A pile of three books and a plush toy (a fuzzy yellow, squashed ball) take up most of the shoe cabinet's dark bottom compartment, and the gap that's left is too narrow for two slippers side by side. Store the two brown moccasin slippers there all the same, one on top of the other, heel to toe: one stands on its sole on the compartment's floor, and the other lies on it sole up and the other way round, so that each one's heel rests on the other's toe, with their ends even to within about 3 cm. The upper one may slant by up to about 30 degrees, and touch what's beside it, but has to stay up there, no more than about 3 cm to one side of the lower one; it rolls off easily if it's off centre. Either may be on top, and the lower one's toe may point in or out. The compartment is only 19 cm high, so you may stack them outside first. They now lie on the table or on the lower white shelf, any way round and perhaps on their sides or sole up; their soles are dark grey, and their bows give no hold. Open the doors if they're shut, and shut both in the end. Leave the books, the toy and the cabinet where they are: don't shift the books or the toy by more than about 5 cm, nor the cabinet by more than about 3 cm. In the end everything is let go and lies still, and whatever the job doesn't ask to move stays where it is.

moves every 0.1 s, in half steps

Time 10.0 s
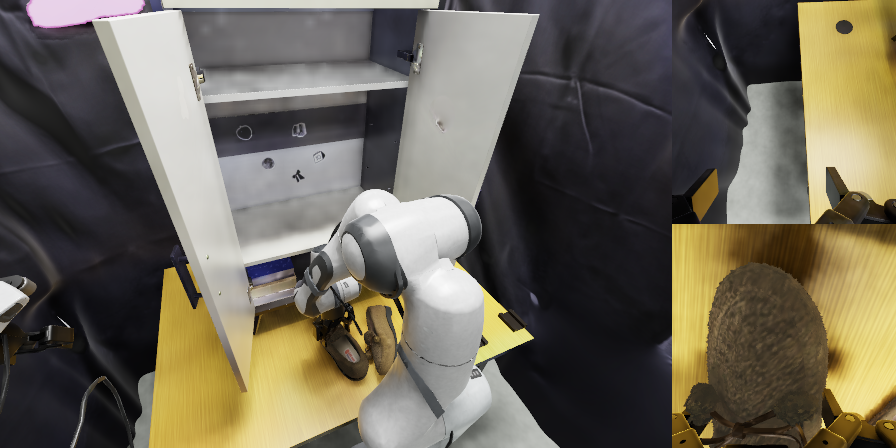C537 R504724393511597481582502557088e531568339 L357639334484589542594500535089e426590201

R500512500504504498500
R502510500
R500508498
R502506498
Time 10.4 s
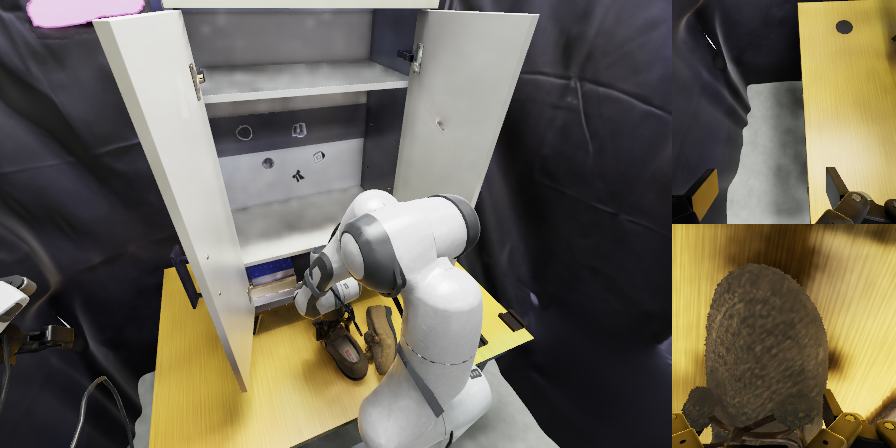C537 R504725393511598482583501556088e531568340 L357639334484589542594500535089e426590201

R500506498
R500504498
R502504498
R502502496
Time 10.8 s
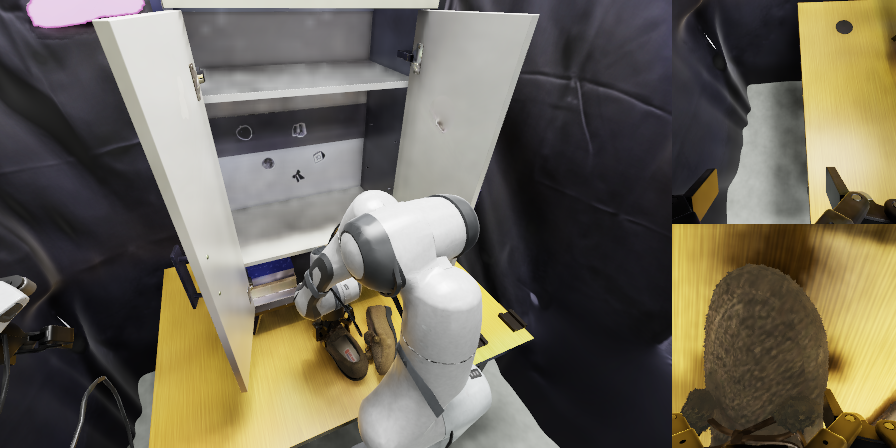C537 R504726393511598482583500555088e531568340 L357639334484589542594500535089e426590201

hold
hold
hold
hold
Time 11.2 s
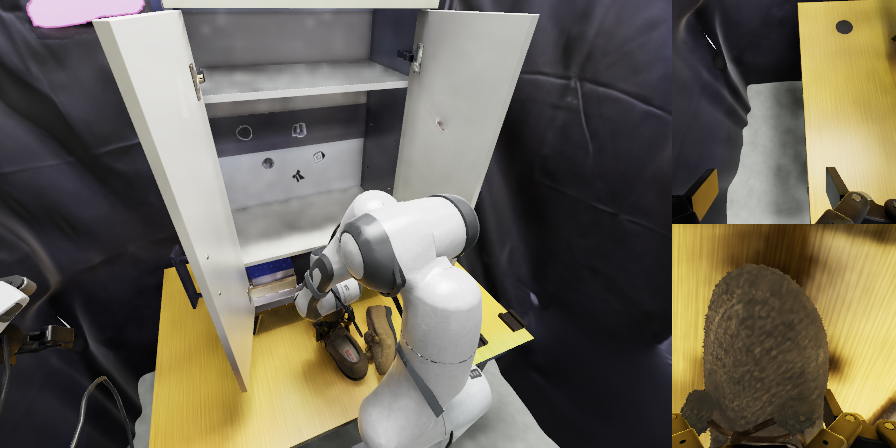C537 R504726393511598483583500555088e531568340 L357639334484589542594500535089e426590201

hold
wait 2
R500500496498500500460
R500500496498500500460
R500500496498500500460
